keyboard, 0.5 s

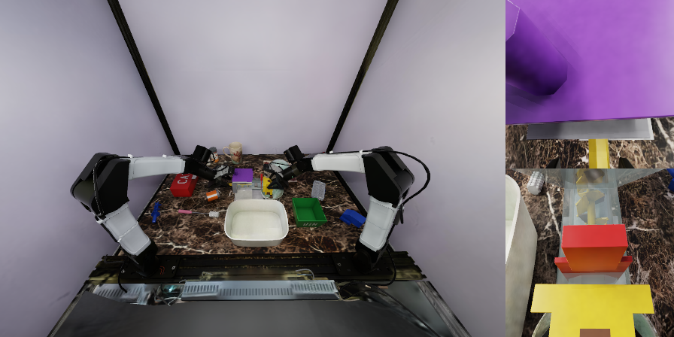R 83 528 494, -76 65 3, 4 0 100, 42. L -126 521 501, 72 68 18, -2 28 -96, 41. Camera 643, 0 65 76, 100 0 0

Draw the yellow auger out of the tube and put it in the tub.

R> x11 L> w1 x1
